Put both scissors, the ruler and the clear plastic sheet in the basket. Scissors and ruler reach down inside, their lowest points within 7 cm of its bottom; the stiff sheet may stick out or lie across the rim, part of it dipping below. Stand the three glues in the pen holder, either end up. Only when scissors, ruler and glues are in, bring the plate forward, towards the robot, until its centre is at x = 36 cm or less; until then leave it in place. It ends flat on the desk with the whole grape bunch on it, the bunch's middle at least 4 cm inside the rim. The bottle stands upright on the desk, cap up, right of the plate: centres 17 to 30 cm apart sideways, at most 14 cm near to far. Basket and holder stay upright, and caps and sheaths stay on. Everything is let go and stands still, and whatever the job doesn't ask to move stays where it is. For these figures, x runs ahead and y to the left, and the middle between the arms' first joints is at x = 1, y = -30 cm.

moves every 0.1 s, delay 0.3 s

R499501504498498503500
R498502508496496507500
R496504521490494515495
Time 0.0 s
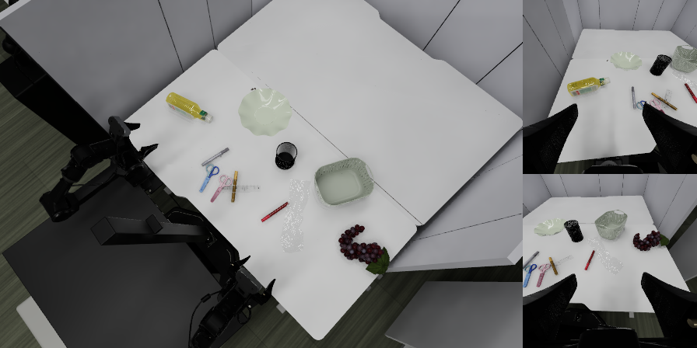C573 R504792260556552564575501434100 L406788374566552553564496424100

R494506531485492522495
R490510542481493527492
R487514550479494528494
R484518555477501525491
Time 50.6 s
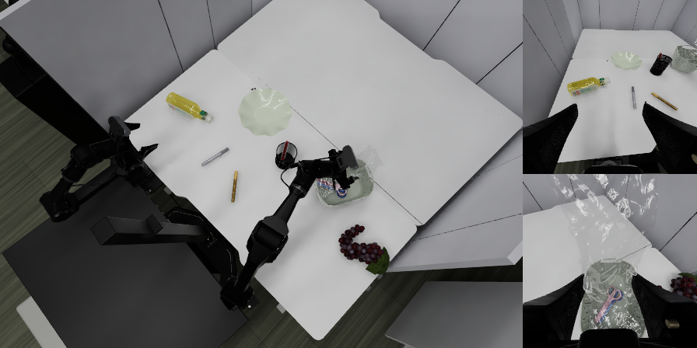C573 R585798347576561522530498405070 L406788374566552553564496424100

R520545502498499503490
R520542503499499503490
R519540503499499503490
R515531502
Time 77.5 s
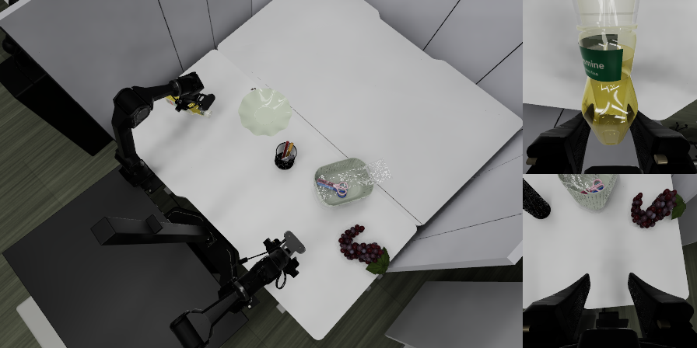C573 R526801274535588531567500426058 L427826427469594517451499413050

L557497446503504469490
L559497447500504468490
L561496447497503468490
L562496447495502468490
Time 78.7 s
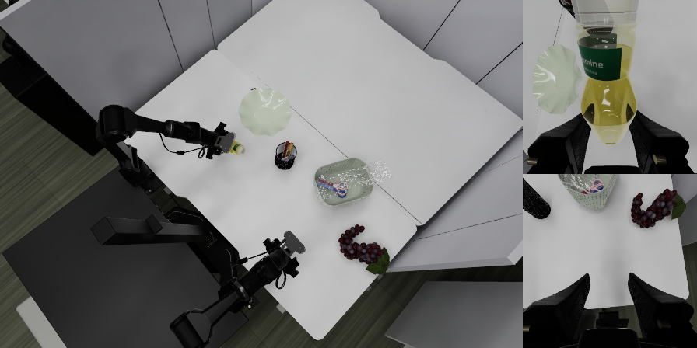C573 R526801274535588531567500426058 L475824378549586512461534414049

L569480449480495471490
L568479449479495471490
L566477450478495472490
L564477451478495472490
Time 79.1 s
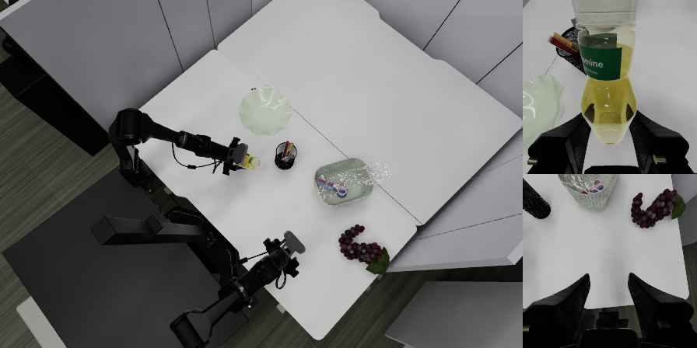C573 R526801274535588531567500426058 L493826361566576500471525408049

L558479457479495474490
L553478463480495474490
L538489475485496479490
L526496485490497483490
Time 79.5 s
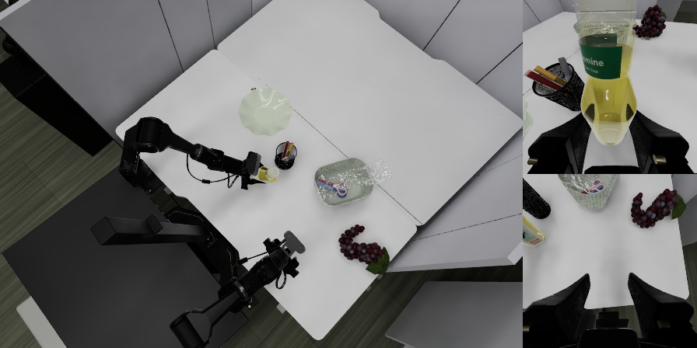C573 R526801274535588531567500426058 L512826346580559491480512403049

L515499492494498488490
L509501495496499491490
L506501496496499493490
L504501496497500495490
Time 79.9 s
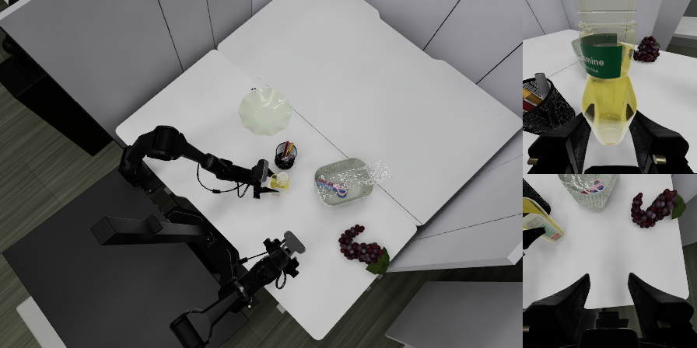C573 R526801274535588531567500426058 L522827339588546487485503401048

L503500496498500496540
L502500497498499496540
L502501497498500496534
L500504497498500498513
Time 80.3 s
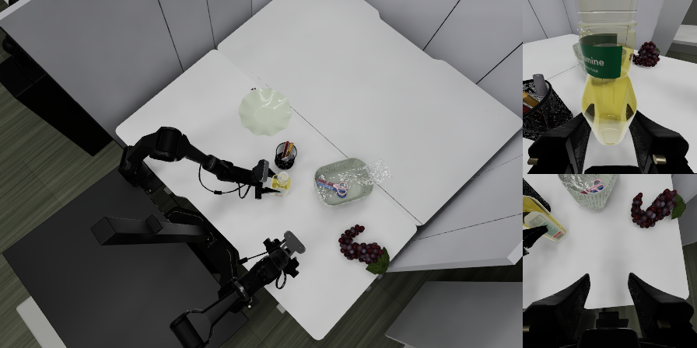C573 R526801274535588531567500426058 L524827339590541487486501401053

L499506497
L498507497
L498505498
L498503499
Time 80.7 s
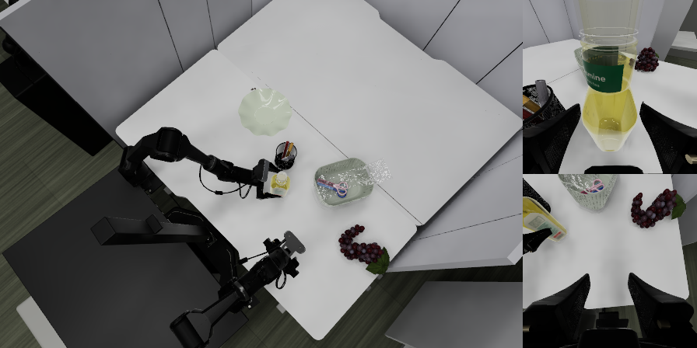C573 R526801274535588531567500426058 L526825339592537487486500401092

L498503500
L498503500
L498502500
hold
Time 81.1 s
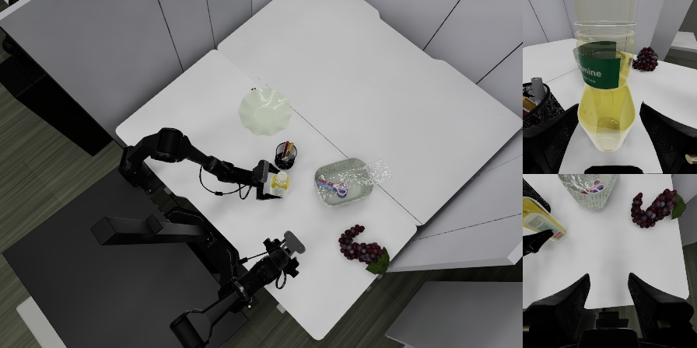C573 R526801274535588531567500426058 L525826338592537487486500401092

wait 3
L494494501
L488489502
L472472505
L460457507
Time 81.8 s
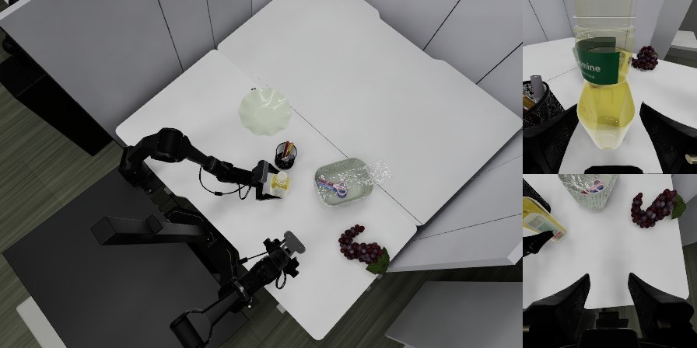C573 R526801274535588531567500426058 L525827338591538487486500401092

L452460527499493506494
L449470545497486514494
L451488565493479521489
L454500577490475525492
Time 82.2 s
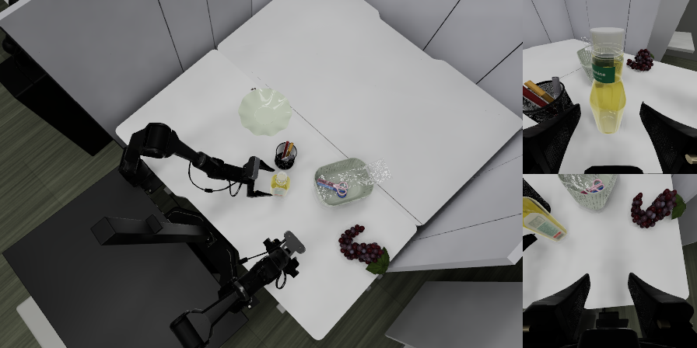C573 R526801274535588531567500426058 L515818340591538487486499401090

L457508580485474525489
L459511579481474524492
L462513578475474521488
L466511577471474518492
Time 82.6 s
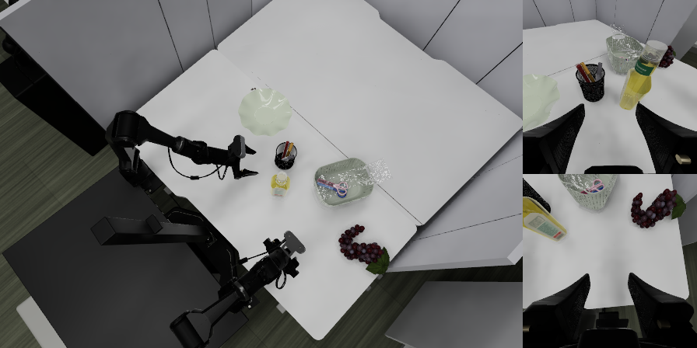C573 R526801274535588531567500426058 L499812360583556503510491401077

L471509575467476513489
L474510572465478509492
L478516570462481504489
L481519569461483499492
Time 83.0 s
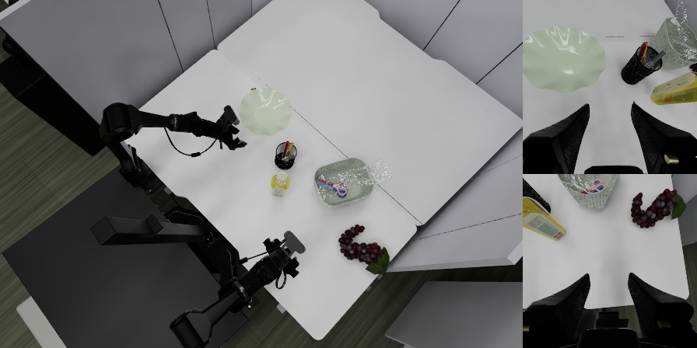C573 R526801274535588531567500426058 L486816386564576509545472415062

L488521566462487493489
L494521563463490488493
L499519551470495485493
L502515542476497483495
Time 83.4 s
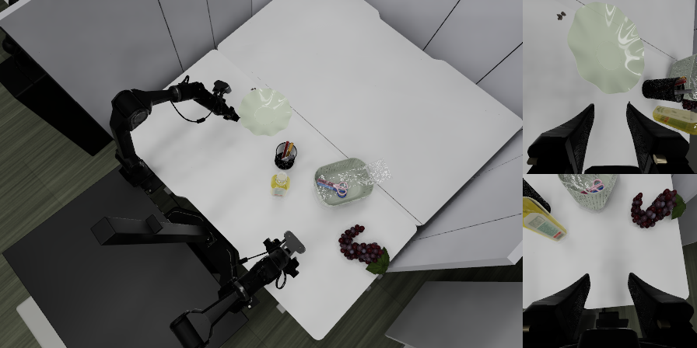C573 R526801274535588531567500426058 L478823411560580493566445448047

L504508527484500486500
L504502518490501488500
L503496509495502492500
L502494504498502494500
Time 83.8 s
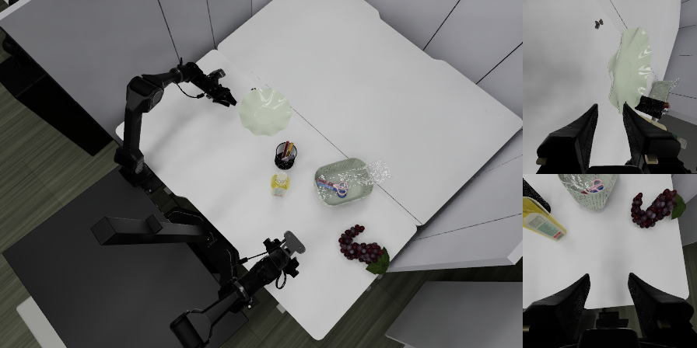C573 R526801274535588531567500426058 L476832429571566476562424477038

L501492502499502496500
L501493501500501497500
L501493501500501497500
L500493502499501497500
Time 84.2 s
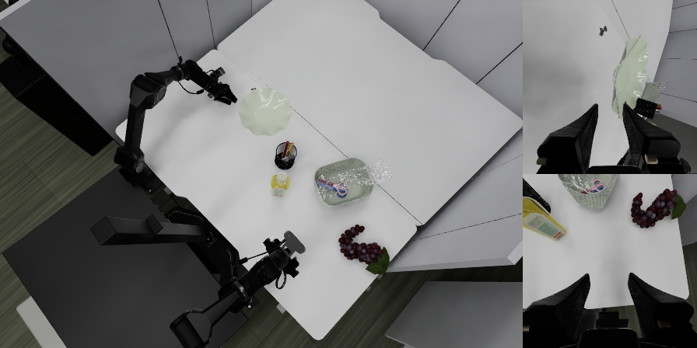C573 R526801274535588531567500426058 L477834432575560472557420482038

L500494501500501497500
L500496501
hold
hold
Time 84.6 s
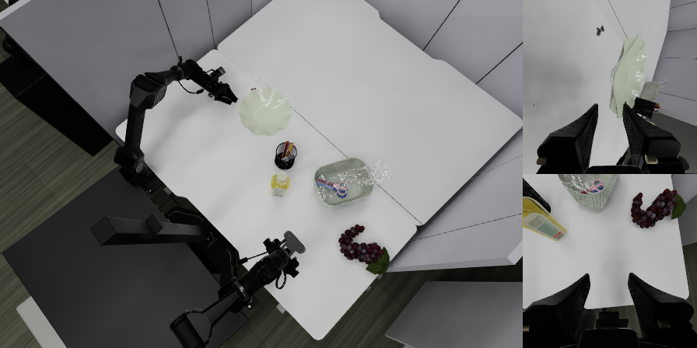C573 R526801274535588531567500426058 L477833432576558471556419482038

hold
hold
L508503498
L517506496
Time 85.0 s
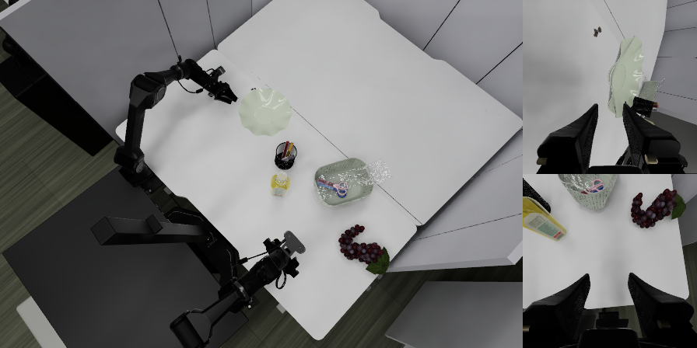C573 R526801274535588531567500426058 L478832432577557471554418482038

L524511494
L529516491
L525516492
L519514494
L512509498
L507505500
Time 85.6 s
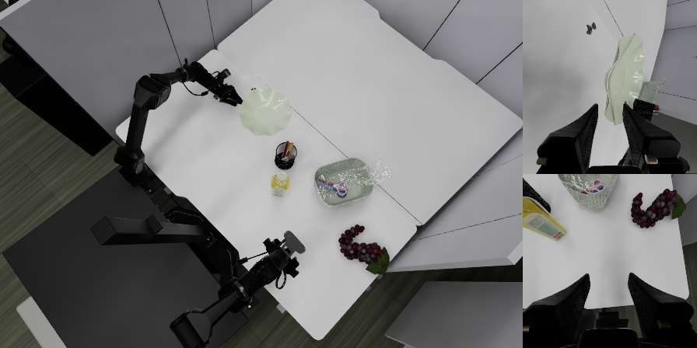C573 R526801274535588531567500426058 L484835431577557470553418482038

L505503500500498501463
L504502500500498501463
L503502500500499501479
L503502499500499501495
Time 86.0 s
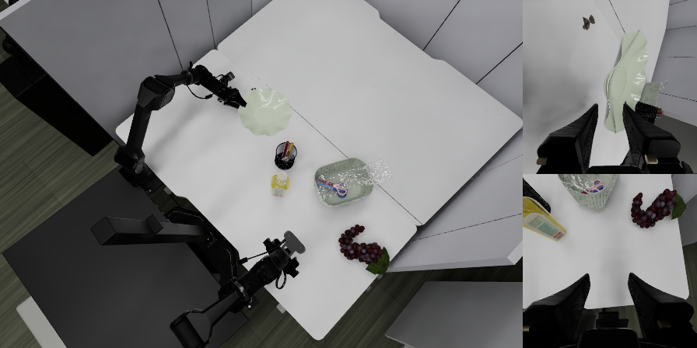C573 R526801274535588531567500426058 L487838429577557470554418482030

L503502500
L502502500
L502495499
L501489499
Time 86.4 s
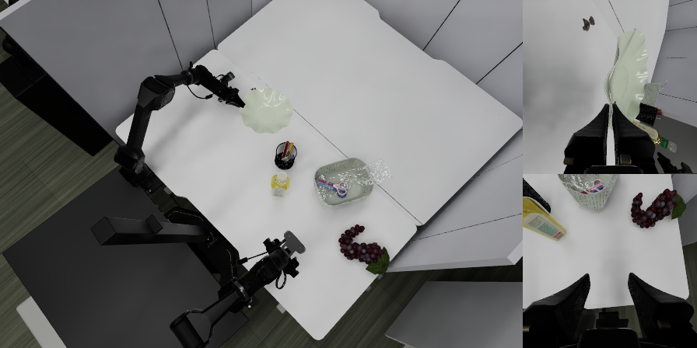C573 R526801274535588531567500426058 L487838430577557471554418482005

L500485500
L499483500
L499484500
L500487500
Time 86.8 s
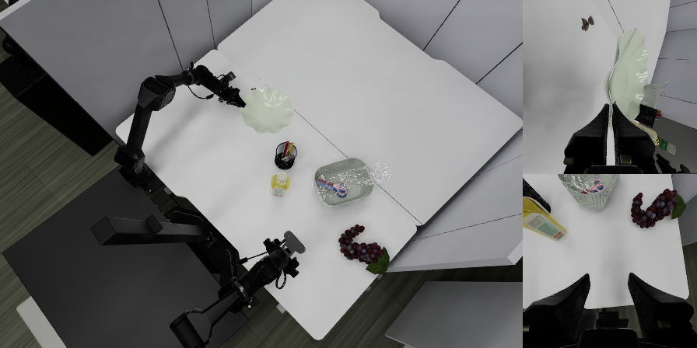C573 R526801274535588531567500426058 L488837429577557471555418484005

L500489500
L500491500
L500491500
L500490500
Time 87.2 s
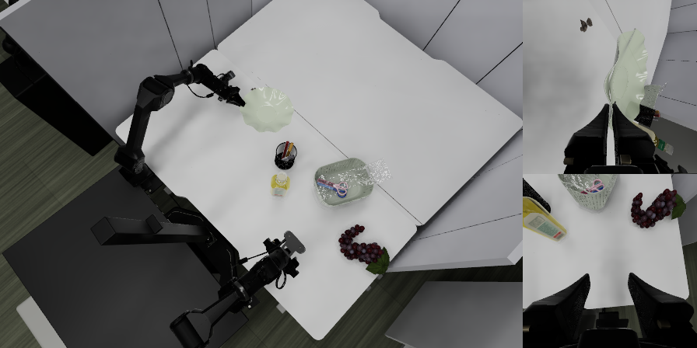C573 R526801274535588531567500426059 L488836430576558472556419485005

L500492500
L500494499
L500496499
hold
hold
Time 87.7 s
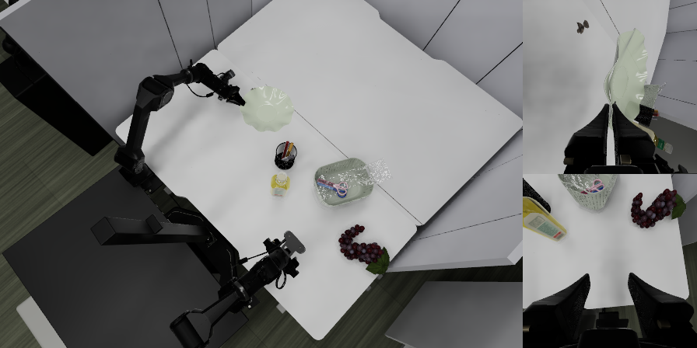C573 R526801274535588531567500426059 L488834430577558472556419484005

hold
hold
L495501494
L490501486500502500496
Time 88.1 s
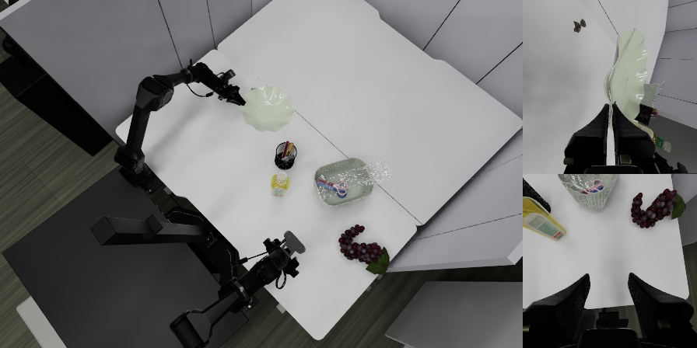C573 R526801274535588531567500426059 L488833429577557471555418483005

L480503470500503500496
L471505459499504500496
R507502501499504502500 L466505452500504500496
R515503503498507504500 L465506451500504500496
R538509505495518508509 L464505451500504500496
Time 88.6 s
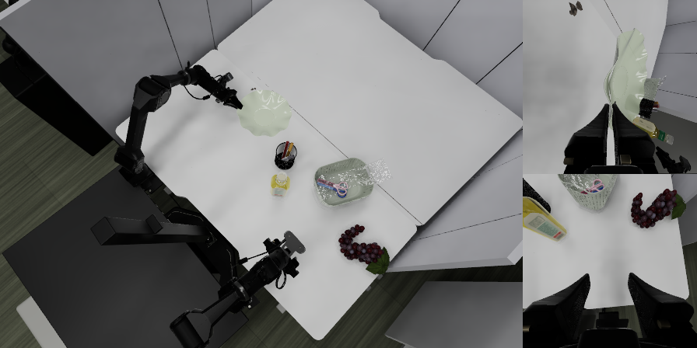C573 R526801274535588531567500426059 L484832423576557468554418480005

R557516506493526511509 L464506451500504501496
R573523504493533511512 L463506450500504501496
R580528503493536509509 L463506450500504501496
R583530502495537505511 L463507449500504501496
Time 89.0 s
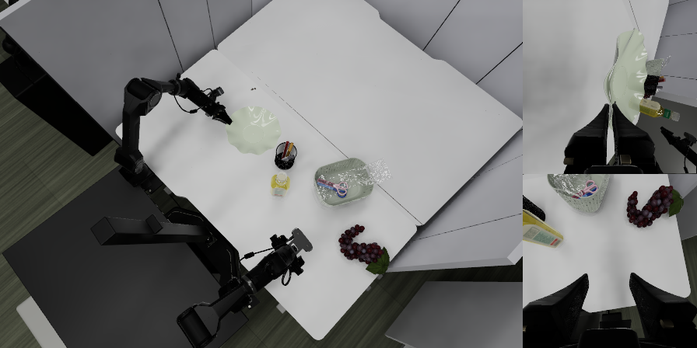C573 R533802276533591525558502419065 L473832405573557462551418476005

R583532501496536502508 L464507450500504501496
R580532500498534499511 L470512459500504501496
R577531499499532496507 L476518469
R565527498499527495507 L486519482
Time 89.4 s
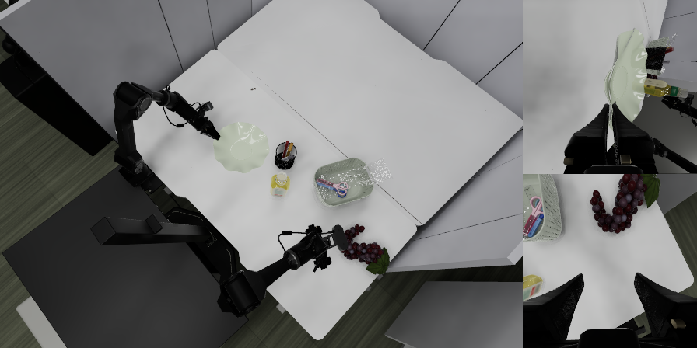C573 R558811280528596505521499402080 L461832387571557458549418472005

R554523498500523495505 L492519491
R537517497500516496500 L495515495498499502496
R525512496499510497500 L495512496497499502496
R513507496499505498500 L495509495497499502530
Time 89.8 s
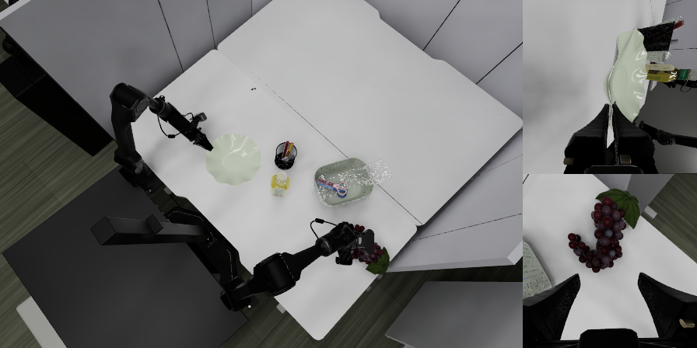C573 R582821282530595494486498401090 L455835378570557457547418469005

R507504496 L495507495497499503530
R504502496 L495506495496499503520
R503502497 L495507494496499503500
R503502497 L495506495497499503500
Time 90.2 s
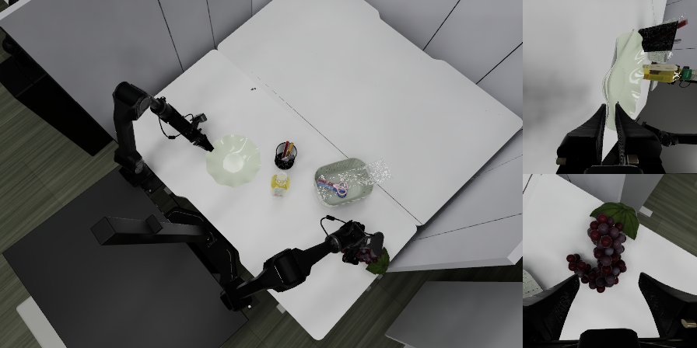C573 R590825283532594490475499403092 L455837379570557457547418468023

R503502497 L496504496
R503502497 L498502498
R502501498 L499502500
hold
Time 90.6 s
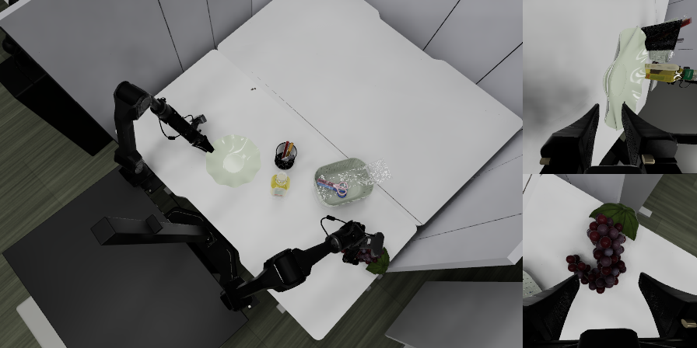C573 R590825282532594490474498403092 L455838378570557456548418470034

hold
hold
hold
hold
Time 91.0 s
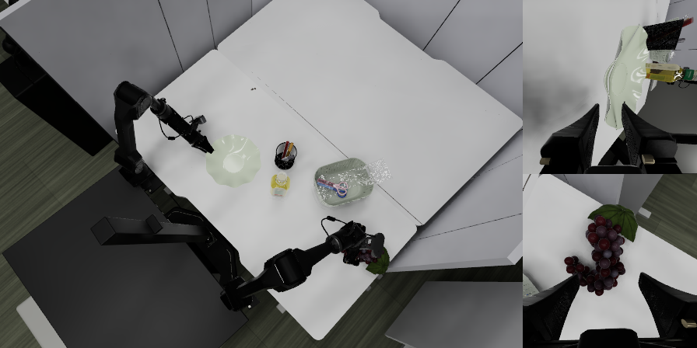C573 R591826282532594489474498403092 L454838377569557456549418471034

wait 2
R506501500 L495495503
R513501500500499500500 L489491506499500499500
R517509499 L480483511501501500500
R516517498 L473476514504503499500
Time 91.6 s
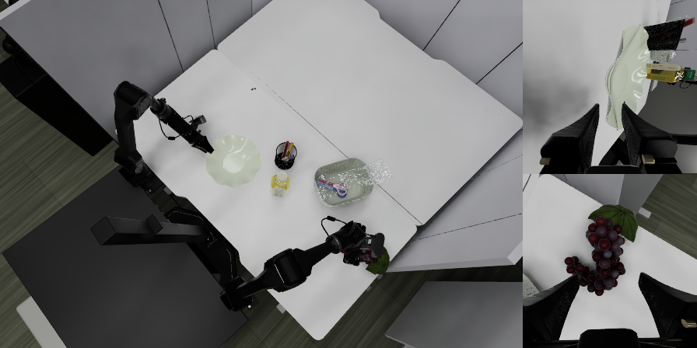C573 R591825282533594490474498403092 L454838378569557456549418471034

R511524498 L465469516515506502506
R509526498 L459466518526508505506
R509526499 L456467518534509508507
R509526499 L453472518537508511505
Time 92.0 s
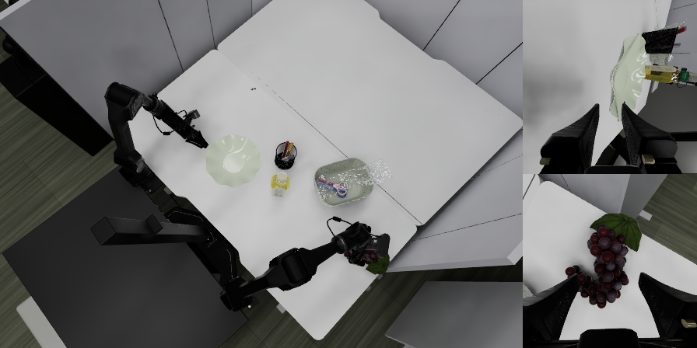C573 R597829281533594489474498403092 L447834383569559459551420469036

R508520499 L452474518538506514507
R506514499 L453475519538504515505
R504507500 L455474519539503515507
R502503500 L456472519539502516505
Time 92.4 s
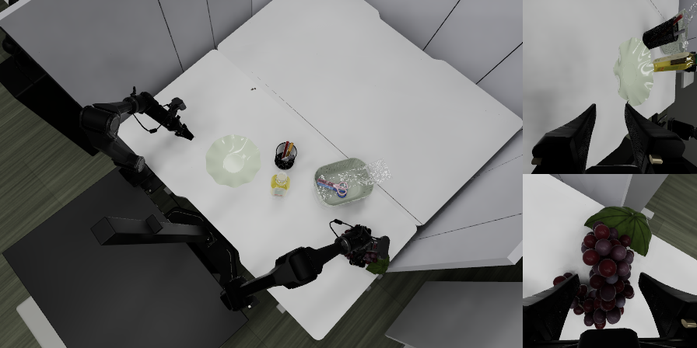C573 R599838281532594490474498403092 L433823389561577479552441438045

R501500500500499500460 L459471519537501516506
R501499500500499500460 L462470519535500515500
R500492500500499500460 L468473517529499513505
R500485500499499501470 L472476515525498511500
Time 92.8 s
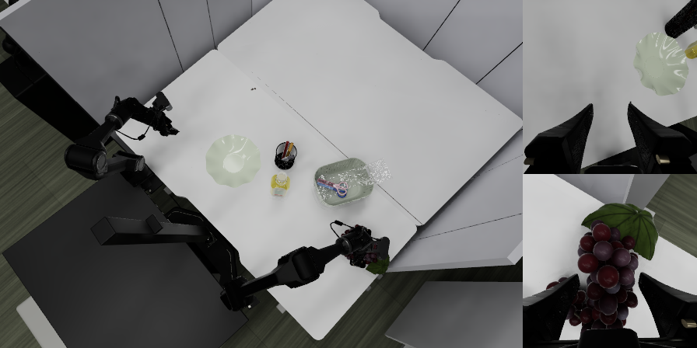C573 R600841281532594490474498403084 L419814394547588512555482418054

R499473500499499501475 L480482512518498507500
R499462501500500500475 L486486509513498505500
R498464501501500500475 L492491507508499503500
R499468502 L496494505505499502500
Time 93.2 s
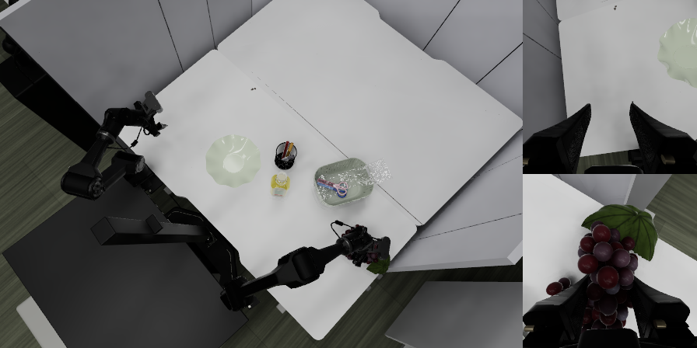C573 R601840280532594490476498403053 L408806399534586539555516418059

R499479503 L498495504504500501500
R498486502 L499495504503500500500
R498489502 L500495504503500500500
R498490502 L500495503503500500500
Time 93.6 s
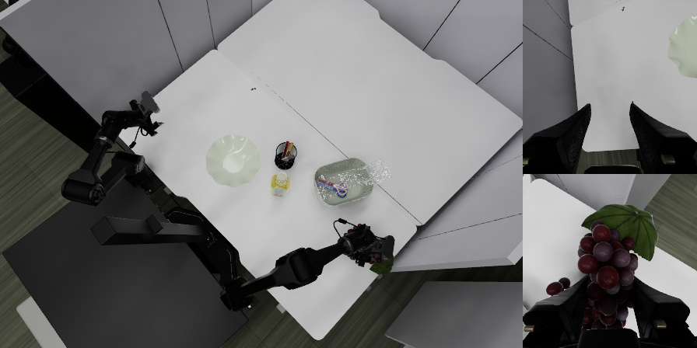C573 R601832280532594489476497403053 L406805400531584545555523420059

R498490502 L501495503503500499500
R499490502 L500496503
R499491501 L500498502
R499494501
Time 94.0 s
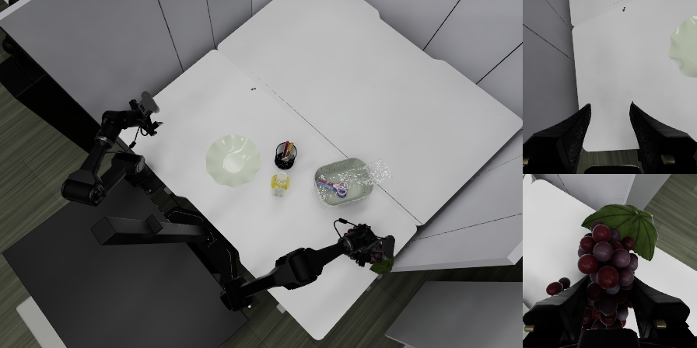C573 R601831280531594489476497403053 L406804400530584546555524420059

R499498501
hold
hold
hold
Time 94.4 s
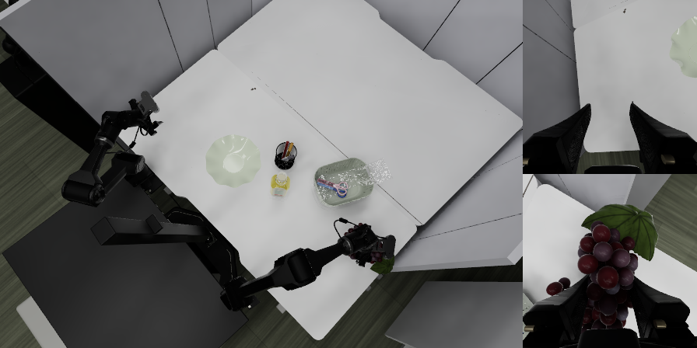C573 R601829280532594490475498403053 L405804401530583547554526420059

R492499502499500501490
R484497503499499502490
R463493506498496504490
R444489510497493506490
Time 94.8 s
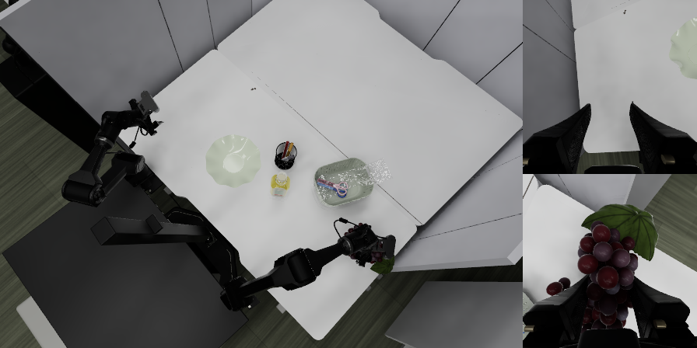C573 R601829280532594490475498403053 L406804401531583547555525420059

R429486515496490506490
R422485517496489506490
R418485517497487505490
R418485516497486504490
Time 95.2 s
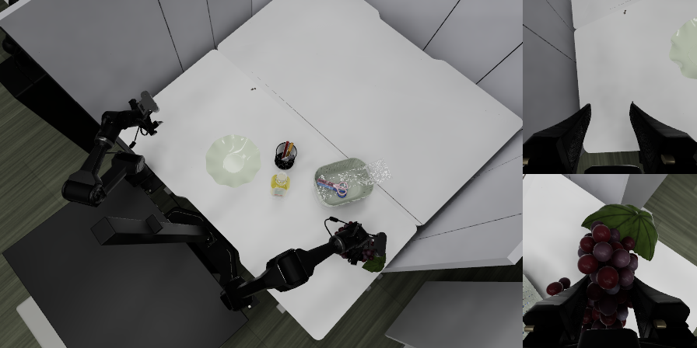C573 R589825282529595490481495402053 L406804401531583547555525420059

R418486516497483503490
R418487516498481502490
R418488517499478500490
R418489517499476499490
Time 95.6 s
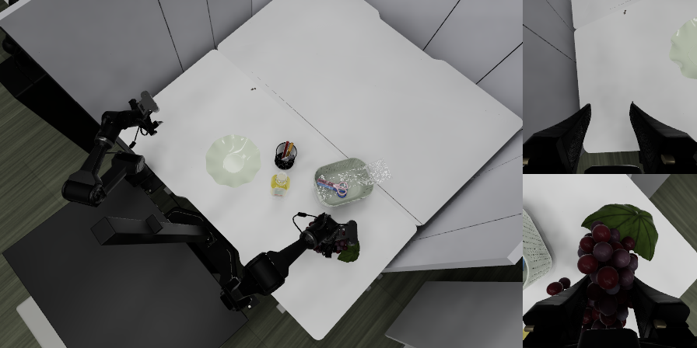C573 R565818287527596491495492400053 L406804401531583547555525420059

R419490518500473499490
R419491519501471499490
R420492520502468498490
R421493522502467499490
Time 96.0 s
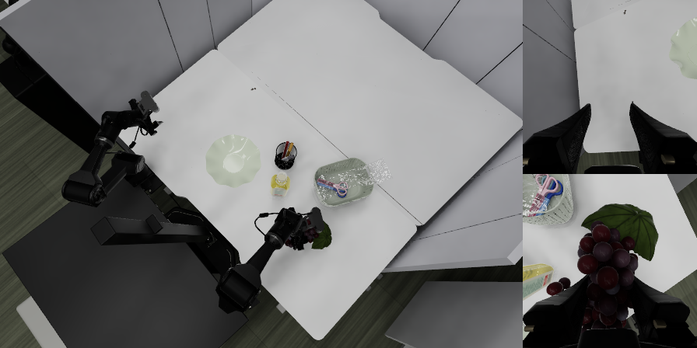C573 R534811293529596500525493403053 L406804401531583547555525420059

R424496528500469499490
R426499533498470499490
R434503545497476499490
R441508555496481499490
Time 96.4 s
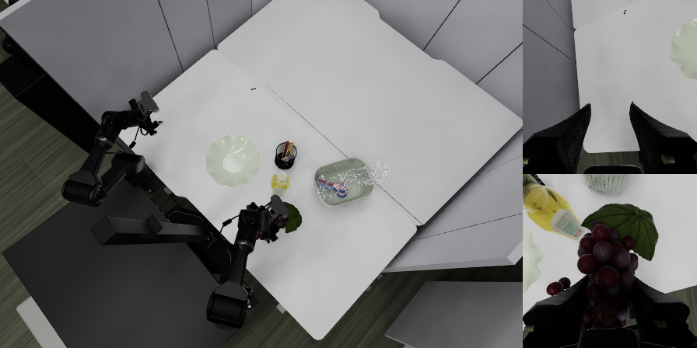C573 R508807300528595515559495420053 L406804401531583547555525420059

R456516566496490499490
R467521571496496499490
R480526575498501499490
R489529576500504499490
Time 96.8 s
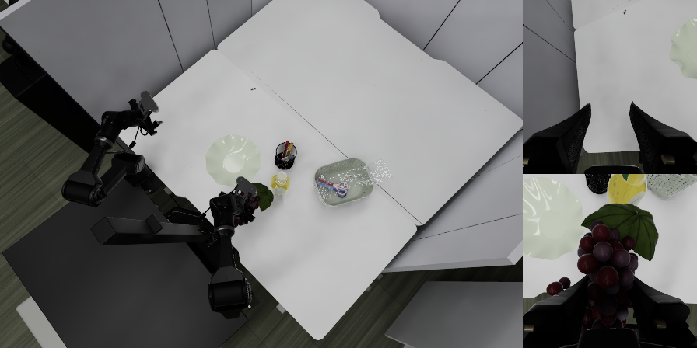C573 R486807316523595521579494439053 L406804401531583547555525420059

R494530575502505500490
R497530574504506500490
R500532561504505500490
R502534549503505500490
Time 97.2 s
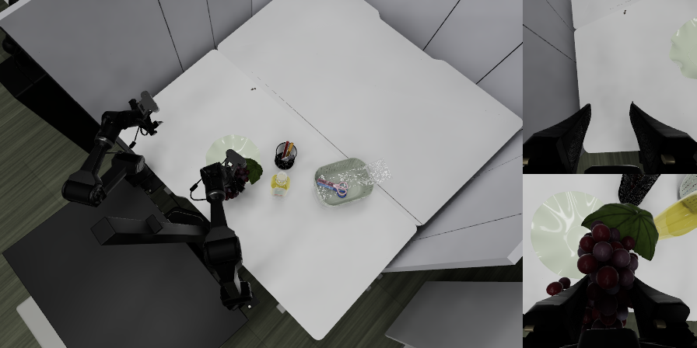C573 R478814342523595521580494440053 L406804401531583547555525420059

R504534531502503500490
R504533519
R504526511
R503520509
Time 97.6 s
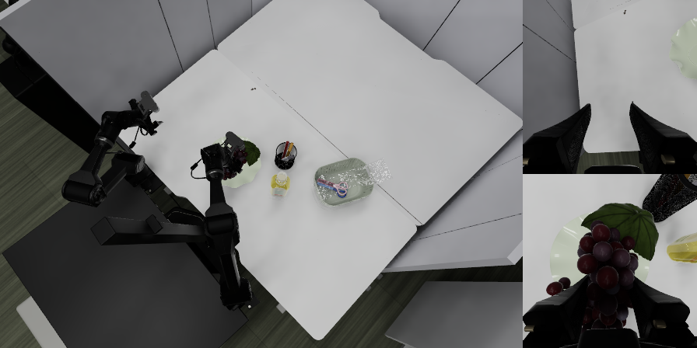C573 R476823361523594524577497437053 L406804401531583547555525420059

R503512507
R504507506
R504505505501501499533
R504504504501501499533
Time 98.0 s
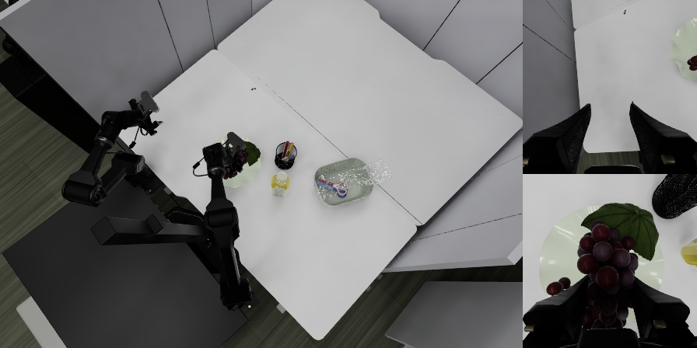C573 R476832364523595522576497436053 L406804401531583547555525420059

R504505503501501499525
R504507501500501499506
R503507500
R503507499
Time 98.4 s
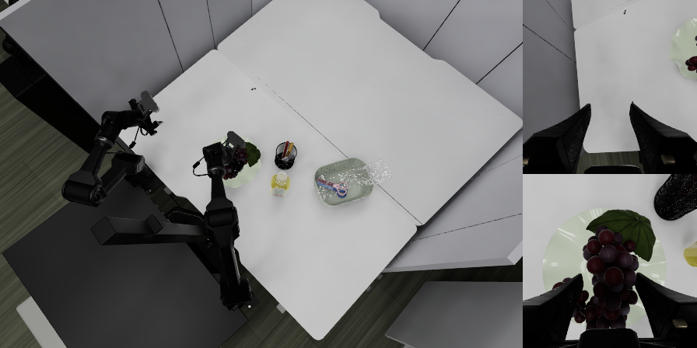C573 R476832365523594524576498435082 L406804401531583547555525420059

R501505499
R501504499
R500502499
hold
